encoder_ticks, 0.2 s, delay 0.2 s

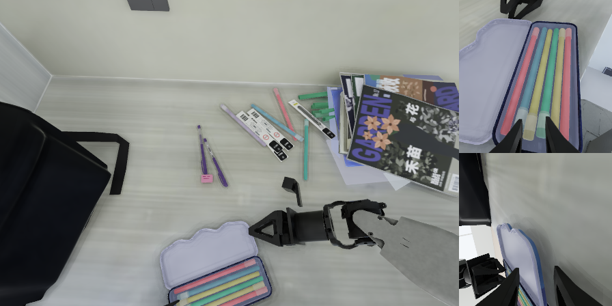R joints -21 -49 66 99 -111 -40 3, 359 -15 22, -8 88 -46, 3 -46 -89, 31. L joints -36 63 -34 -121 17 -7 1, 205 138 28, 49 -73 -47, -84 -54 -3, 20. Camera 304 37 550, 41 3 -91, 6 -100 -1
1811,1492,2794,3177,788,1590,2085,31,1644,2766,1660,676,2241,1968,2054,20

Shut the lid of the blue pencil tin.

1786,1499,2827,3188,772,1615,2067,32,1644,2769,1661,675,2245,1977,2055,22
